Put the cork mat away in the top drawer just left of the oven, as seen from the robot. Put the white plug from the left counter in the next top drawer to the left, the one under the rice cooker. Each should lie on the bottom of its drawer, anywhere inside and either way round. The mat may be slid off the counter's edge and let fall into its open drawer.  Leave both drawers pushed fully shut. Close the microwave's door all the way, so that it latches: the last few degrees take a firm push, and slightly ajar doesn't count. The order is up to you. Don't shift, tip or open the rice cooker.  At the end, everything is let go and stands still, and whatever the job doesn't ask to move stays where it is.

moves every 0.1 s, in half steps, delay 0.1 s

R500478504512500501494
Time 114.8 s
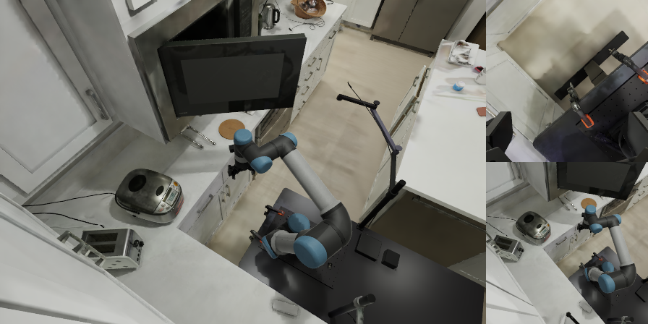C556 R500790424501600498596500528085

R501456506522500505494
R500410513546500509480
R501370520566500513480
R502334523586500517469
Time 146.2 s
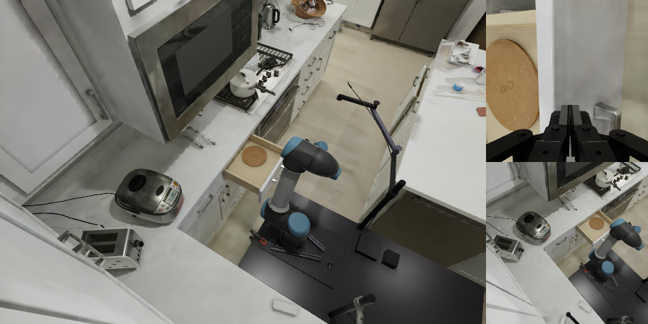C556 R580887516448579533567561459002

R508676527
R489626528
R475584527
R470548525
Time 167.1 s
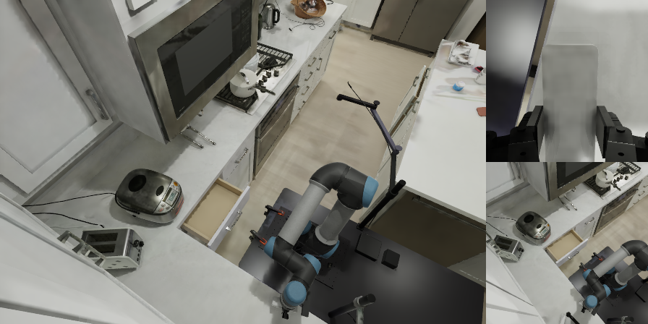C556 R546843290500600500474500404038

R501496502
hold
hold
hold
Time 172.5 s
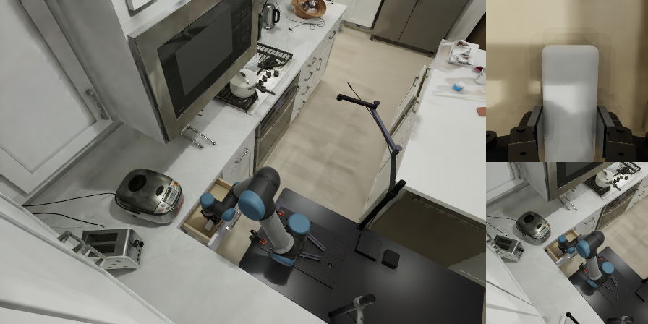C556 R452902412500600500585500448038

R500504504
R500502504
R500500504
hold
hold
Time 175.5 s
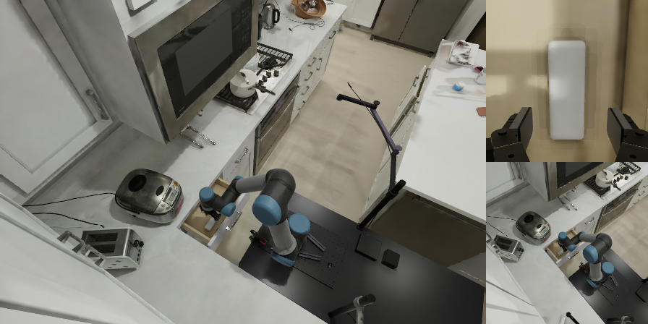C556 R454879411498600503585503448056

R601392387559508554460
R619436368570510564460
R621504364571510566460
R618554371569510565466
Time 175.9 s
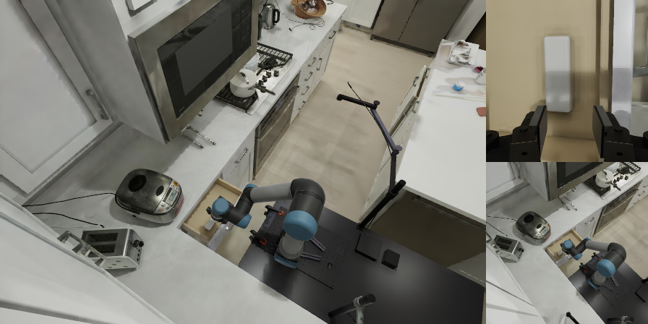C556 R465867398478593528579534450026

R593558402552506548476
R569604431537504536484
R547644455525502524490
R530672475513502514500
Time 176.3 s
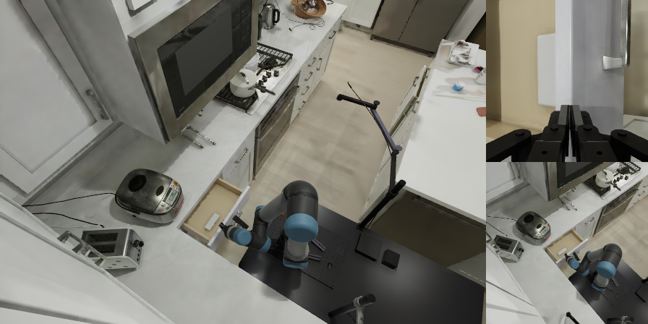C556 R474876387462580547569558457002

R518690487506500508500
R504670498
R493646508
R484600512
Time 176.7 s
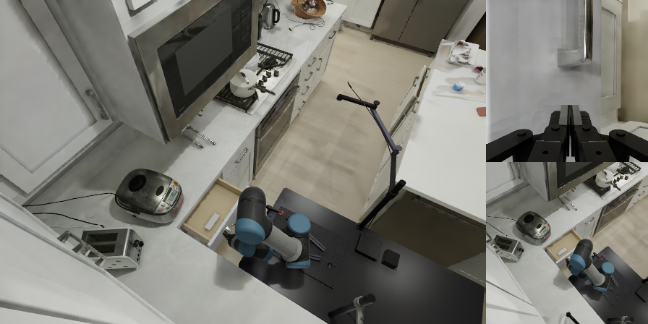C556 R475898386459577549567562459002

R478564515
R476536516
R476518516
R476510516
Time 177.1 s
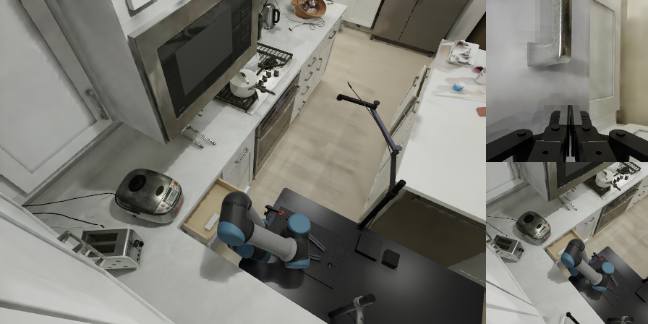C556 R472905388459577549567562459002

R476504514
R469504519
R464502522
R448500531
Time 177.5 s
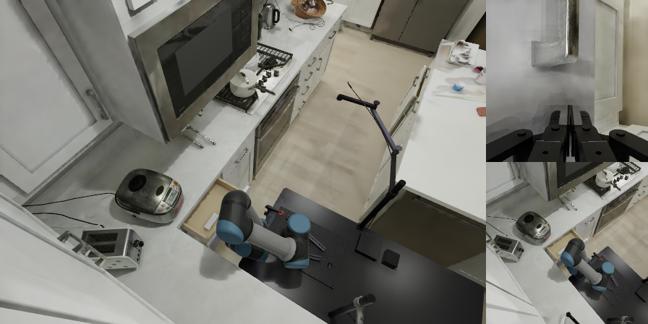C556 R469906390459577549567562459002

R436500537
R416500551
R401498561
R380498573
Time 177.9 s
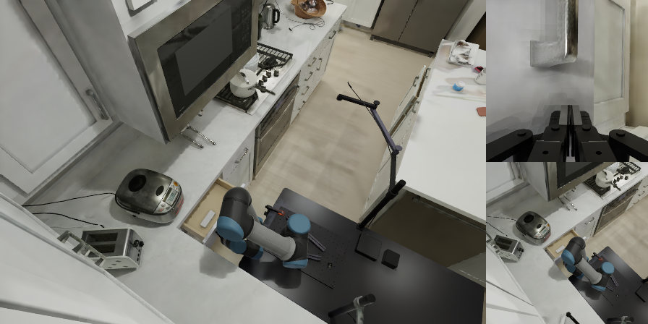C556 R461906395459577549567562459002

R364498583
R354498588
R351498591
R361496584
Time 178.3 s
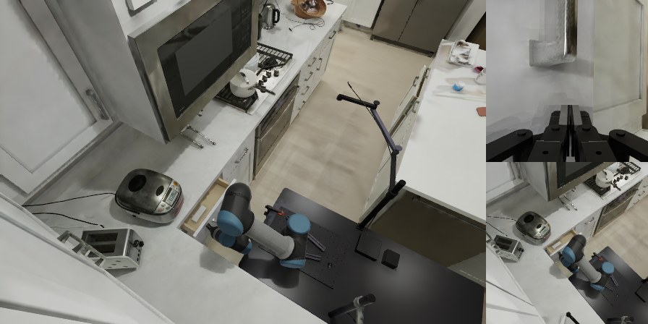C556 R443906406459577549567562459002

R375496577
R399496562
R419498550
R447500532
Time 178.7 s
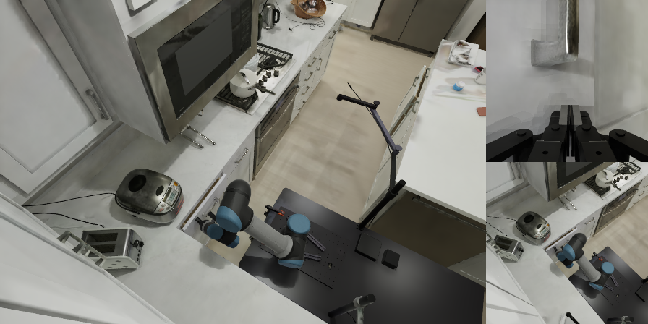C556 R431905413459577549567562459002

R467500520
R483502510
R491502504
R496502502
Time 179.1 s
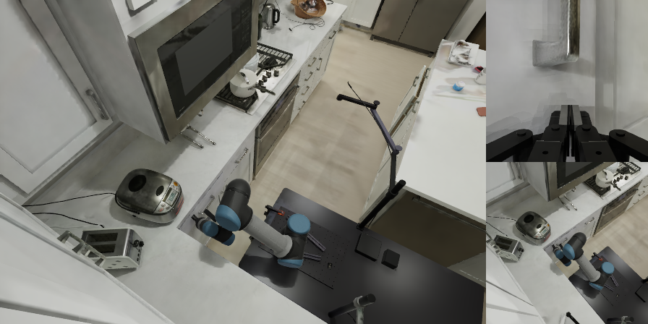C556 R427905416459577549567562459002

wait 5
R498502501
hold
R495500503
R495500503
R494500505
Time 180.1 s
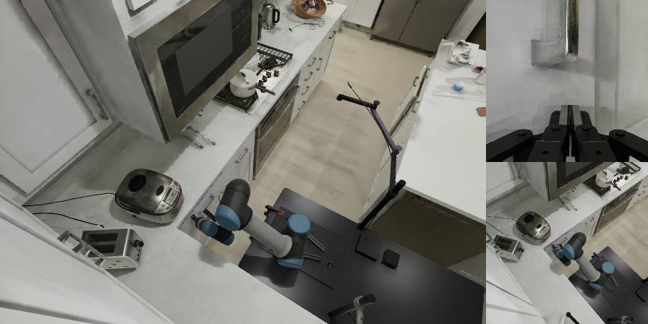C556 R426906416459577549567562459002

R494500505
R494500505
R494500505
R494500505
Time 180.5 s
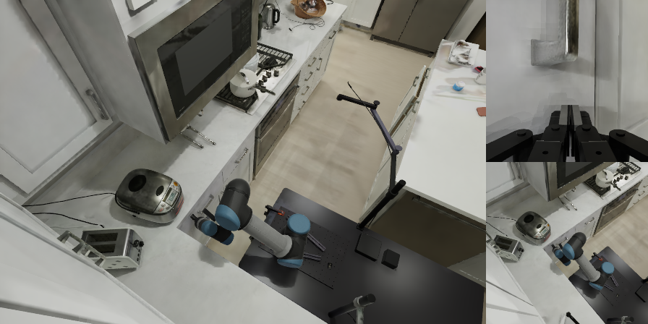C556 R426906416459577549567562459002

R493500503
R495500503
R495500503
R500500500
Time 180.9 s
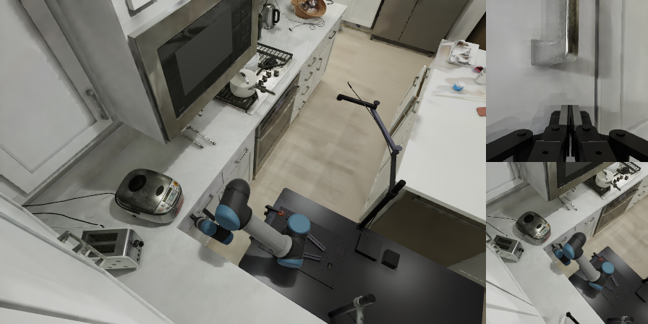C556 R425906417459577549567562459002

hold
R502498499
R504498498
R504496498
R504496498
R521484488
R538474477
R573446458500500500524
R603424442500500500524
R616410436501500502540
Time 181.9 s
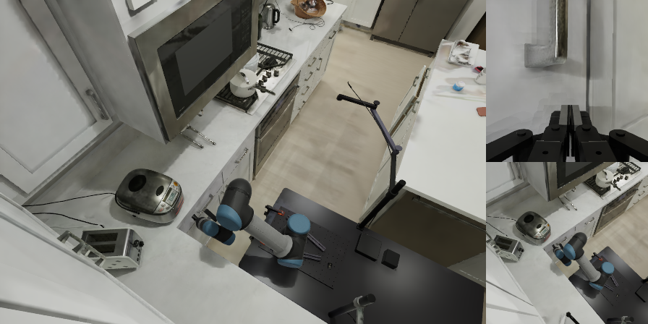C556 R433901413459577549567561459006

R622402435501500502540
R605414446501500502540
R588426456501500502540
R559448470500500500540
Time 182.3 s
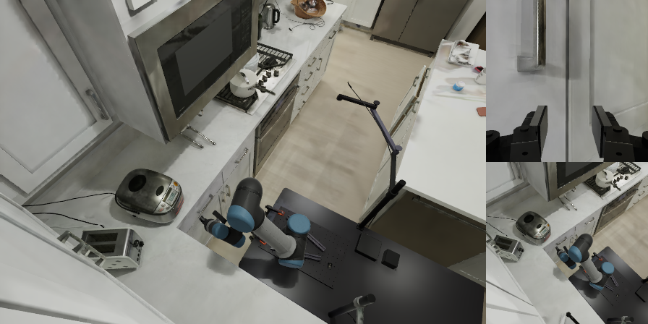C556 R444892407459577549567562459041

R537466480500500500540
R521480488500500500538
R512488492500500500526
R507494497500500500514
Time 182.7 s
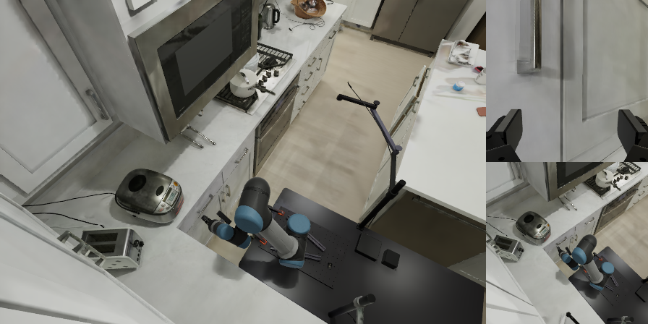C556 R448888405459577548567561459079

R505496497500500500506
R504496498
hold
hold
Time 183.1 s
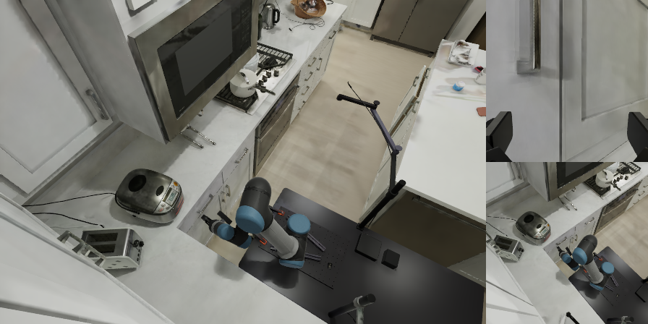C556 R449888404459577548567561459085

hold
hold
hold
hold
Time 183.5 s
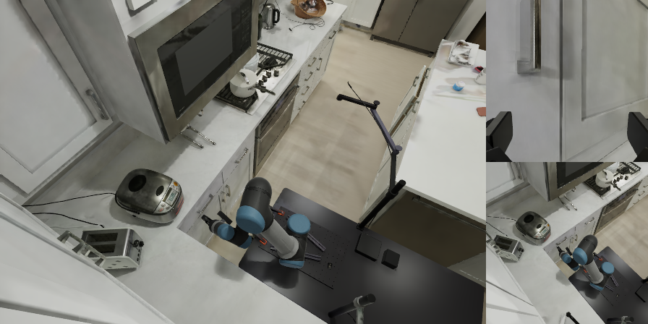C556 R449888404459577548567561459085

hold
hold
hold
hold
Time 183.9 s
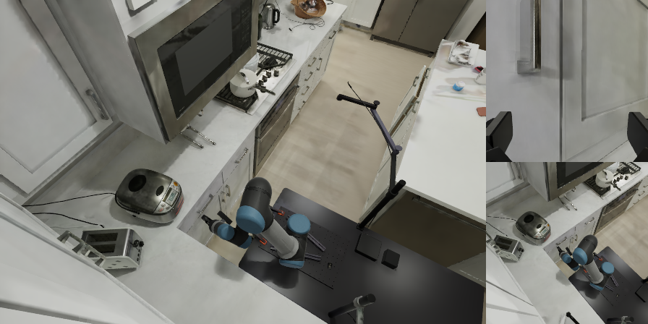C556 R449888404459577548567561459085

hold
hold
hold
hold
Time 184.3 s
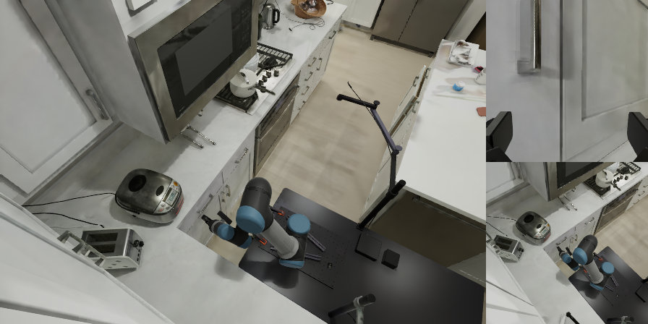C556 R449888404459577548567561459085

done
